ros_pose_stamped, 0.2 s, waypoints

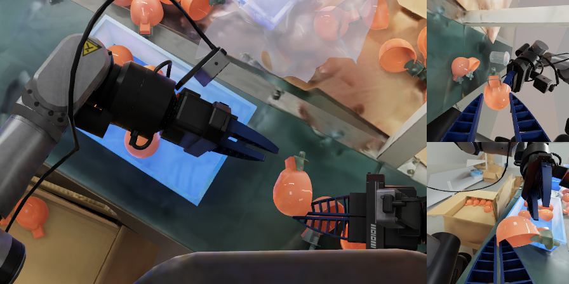R 239 -124 182, 10 96 -26, 99 -10 1, 3. L 326 -68 203, -32 -89 -31, -2 -32 95, 40. Camera 122 5 930, 29 -1 -96, -2 -100 0
right_pose: {position: {x: 0.2393, y: -0.1236, z: 0.1821}, orientation: {x: -0.586, y: -0.533, z: -0.456, w: 0.405}}
right_gripper: {position: 0.0031}
left_pose: {position: {x: 0.3257, y: -0.0679, z: 0.2030}, orientation: {x: 0.804, y: -0.104, z: -0.125, w: 0.572}}
left_gripper: {position: 0.0398}

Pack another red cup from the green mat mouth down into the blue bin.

right_pose: {position: {x: 0.2387, y: -0.1207, z: 0.1843}, orientation: {x: -0.583, y: -0.533, z: -0.457, w: 0.409}}
right_gripper: {position: 0.0000}
left_pose: {position: {x: 0.3273, y: -0.0671, z: 0.2031}, orientation: {x: 0.805, y: -0.104, z: -0.123, w: 0.571}}
left_gripper: {position: 0.0403}
